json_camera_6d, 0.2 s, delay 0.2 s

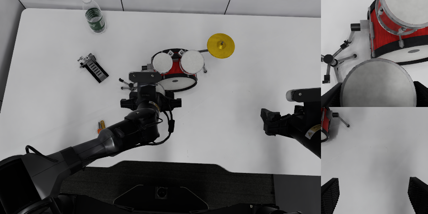R 291 13 609, -7 -33 94, 99 -9 5, 76. L -21 -35 752, 7 -34 94, 100 -1 -8, 71. Camera 864, 0 -27 -96
{"right": {"position": [0.291, 0.013, 0.609], "rotation": [-0.070, -0.939, -0.337, 0.995, -0.090, 0.046], "gripper": 0.076}, "left": {"position": [-0.021, -0.035, 0.752], "rotation": [-0.038, -0.942, -0.335, 0.997, -0.013, -0.076], "gripper": 0.071}}

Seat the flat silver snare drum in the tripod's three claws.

{"right": {"position": [0.291, 0.013, 0.609], "rotation": [-0.070, -0.938, -0.339, 0.995, -0.091, 0.045], "gripper": 0.075}, "left": {"position": [-0.071, -0.064, 0.761], "rotation": [-0.082, -0.954, -0.287, 0.996, -0.084, -0.008], "gripper": 0.031}}
